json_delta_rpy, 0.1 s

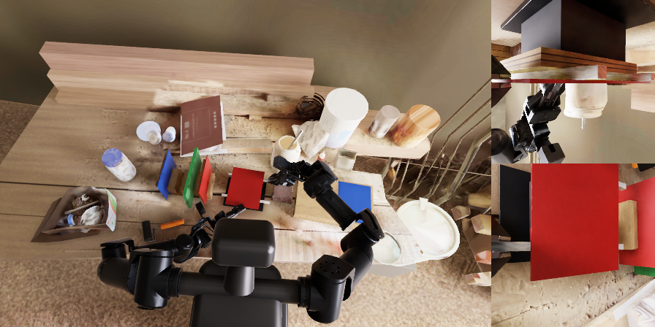R 504 -110 88, 7 64 -76, 99 -10 0, 10. L 359 22 92, 65 -76 -1, 1 0 100, 3. Camera -81 -14 1292, 49 2 -87, 7 -100 1

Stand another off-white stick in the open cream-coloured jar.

{"right": {"position": {"x": -2.6, "y": -19.7, "z": -0.4}, "grip": 0.00}, "left": {"rotation": {"roll": -0.1, "pitch": 0.1, "yaw": -0.1}, "grip": 0.00}}
